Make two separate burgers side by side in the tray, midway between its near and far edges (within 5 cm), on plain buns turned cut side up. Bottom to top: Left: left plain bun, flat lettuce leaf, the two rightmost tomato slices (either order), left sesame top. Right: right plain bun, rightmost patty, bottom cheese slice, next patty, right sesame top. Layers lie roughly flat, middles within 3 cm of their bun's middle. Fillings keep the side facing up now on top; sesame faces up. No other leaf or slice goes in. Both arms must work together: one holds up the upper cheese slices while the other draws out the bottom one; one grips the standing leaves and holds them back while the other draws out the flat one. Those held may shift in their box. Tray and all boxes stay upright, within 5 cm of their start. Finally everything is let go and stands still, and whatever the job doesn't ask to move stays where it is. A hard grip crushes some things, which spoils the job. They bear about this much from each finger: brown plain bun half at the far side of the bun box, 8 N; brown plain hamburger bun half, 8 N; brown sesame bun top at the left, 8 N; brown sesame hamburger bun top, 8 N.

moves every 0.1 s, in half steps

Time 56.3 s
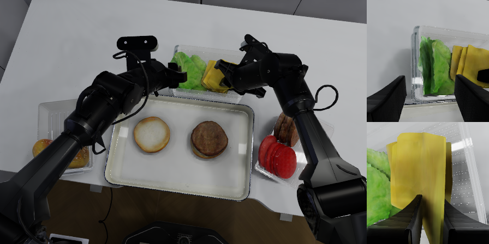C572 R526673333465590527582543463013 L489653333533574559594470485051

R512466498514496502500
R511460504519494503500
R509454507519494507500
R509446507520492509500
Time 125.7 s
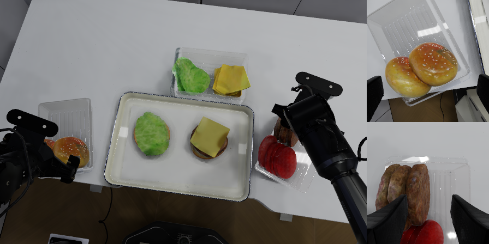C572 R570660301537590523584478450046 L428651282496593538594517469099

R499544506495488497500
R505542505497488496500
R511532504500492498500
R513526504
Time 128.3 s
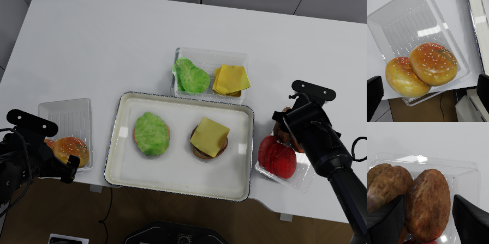C572 R573669302537590524586476455051 L428651282496593538594517469099

R502460490515526516507
R500474490519536521509
R500482490520542523506
R500488488520542523508
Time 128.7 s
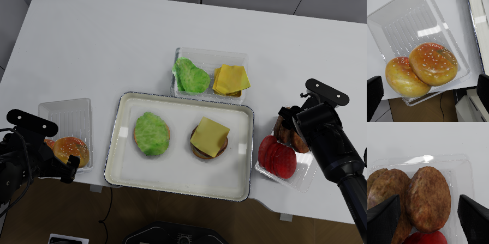C572 R574666300534591524580486442061 L428651282496593538594517469099

R498488488522542523506
R498488488522540523509
R498488490522540523507
R498490490522540523509
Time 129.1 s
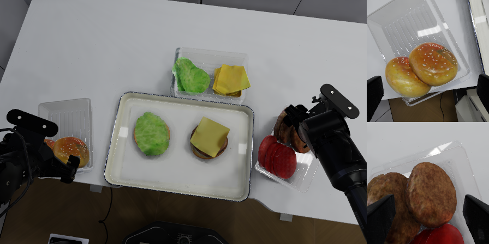C572 R573666298529592527564502423073 L428651282496593538594517469099

R498490490522542523506
R496490488522542523509
R496490488522540523507
R498490488522540523509
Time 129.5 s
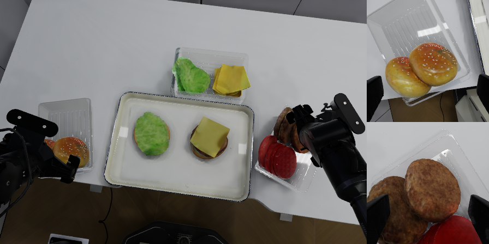C572 R573666297525592531545517412084 L428651282496593538594517469099

R498490490522540523506
R498490490522542525508
R498490490522542525506
R498490490522540523509
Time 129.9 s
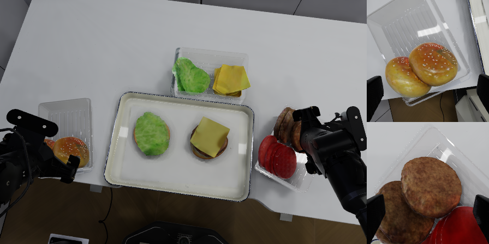C572 R573666295522591535522530407095 L428651282496593538594517469099

R498490490522540523507
R499490494517528516500
R500490498511516508500
R502488500507506503500
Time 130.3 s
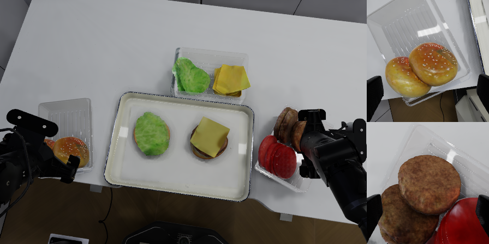C572 R572666294520590538506538408099 L428651282496593538594517469099

R502488500
R502488500
R502488500
R502490500
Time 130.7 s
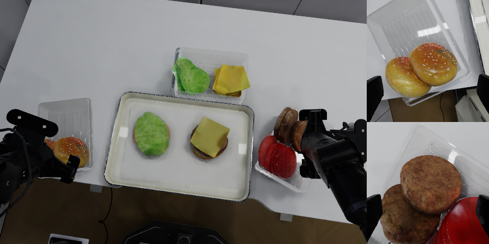C572 R572665294520590539505539408099 L428651282496593538594517469099

R502494500
hold
hold
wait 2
R507520507500506512500
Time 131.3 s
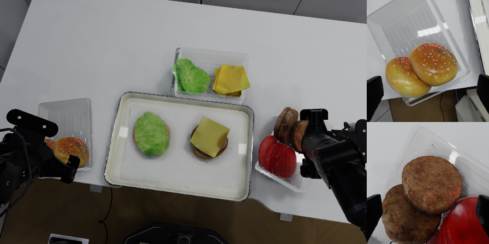C572 R573665294520589540504540408099 L428651282496593538594517469099

R514538512501510522500
R510538511501508522500
R504544512500504516500
R502542512500502512500
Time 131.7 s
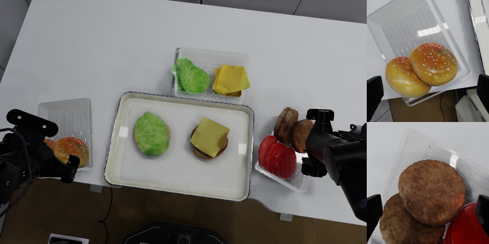C572 R575669296513590541495542409099 L428651282496593538594517469099

R502540514500500510500
R500532510499500508500
R497528509
R497526509
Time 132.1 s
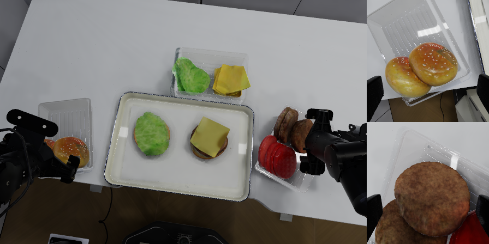C572 R576673297510590542493542410099 L428651282496593538594517469099

R499526508
R499528508
R499528508
R499524506
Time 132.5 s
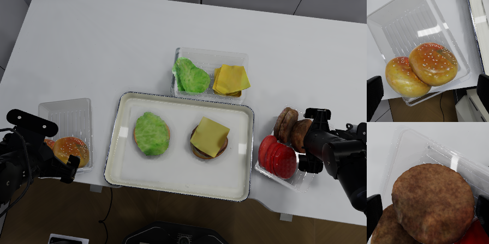C572 R576676299510590542493542410099 L428651282496593538594517469099

R498518502
R498514500
R498512500
R496512501
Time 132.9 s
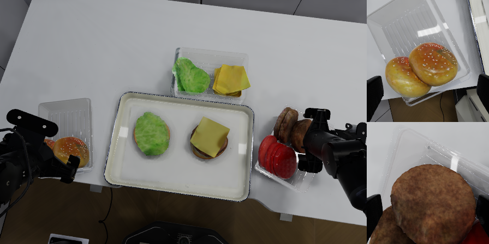C572 R576677299510590542493542410099 L428651282496593538594517469099

R496512499
R498508498
R498506500
hold
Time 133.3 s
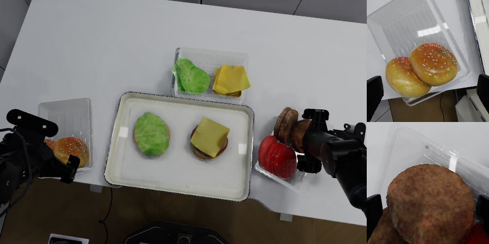C572 R576678299510591541493541409099 L428651282496593538594517469099

hold
hold
R500498500500500500495
R500498500500500500495
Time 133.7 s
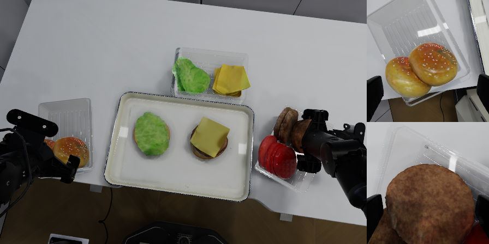C572 R576678299510591541493541409098 L428651282496593538594517469099

R500498500500500500492
R500498500500500500492
R500498500500500500494
hold
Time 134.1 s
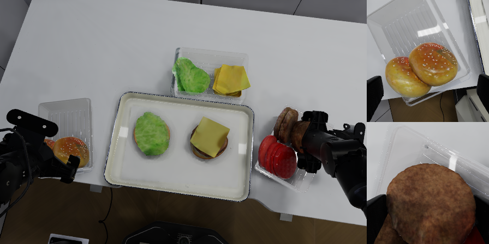C572 R576678299509591541493541409088 L428651282496593538594517469099

hold
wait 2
R500500500500500500495
R500500500500500500495
R500498500500500500492
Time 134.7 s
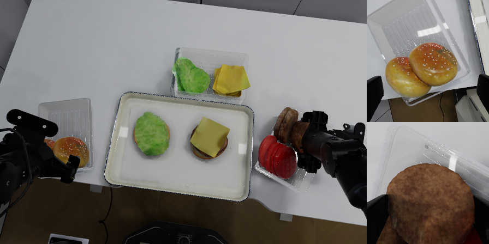C572 R576678299509591541493541409083 L428651282496593538594517469099

R500500500500500500492
R500500500500500500492
R500500500500500500495
R500500500500500500495
